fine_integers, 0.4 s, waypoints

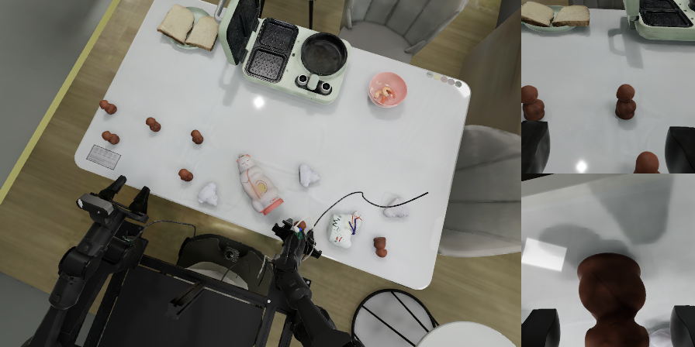R 236 -185 46, 59 -10 -80, 20 98 3, 55. L 179 287 201, 95 -2 -31, -2 -100 0, 56. Camera 177 -74 944, 20 7 -98, 34 -94 0
23631,-18509,4612,2597,24885,-469,5517,17919,28691,20108,25274,-286,18372,5561

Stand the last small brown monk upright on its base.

21636,-18538,7344,2517,25042,-759,5558,17971,28673,20150,25254,-316,18358,5628
